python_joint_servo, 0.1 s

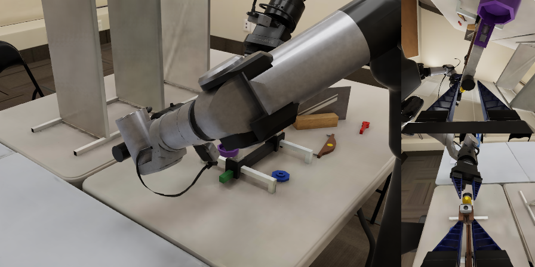R joints -81 -55 69 -100 -111 46 -128, 380 52 266, -1 75 -67, 100 1 0, 20. L joints -44 53 -55 -51 171 86 14, 381 127 236, 0 -100 -4, 95 1 -31, 46. Camera -206 912 640, 58 -68 -45, -76 -65 0
right.servo_j([-1.416, -0.962, 1.200, -1.752, -1.929, 0.801, -2.233])
right.gripper.move(0.020)
left.servo_j([-0.759, 0.925, -0.967, -0.888, 2.978, 1.494, 0.251])
left.gripper.move(0.046)

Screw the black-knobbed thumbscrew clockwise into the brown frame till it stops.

right.gripper.move(0.000)
left.servo_j([-0.756, 0.927, -0.958, -0.896, 2.962, 1.496, -0.146])
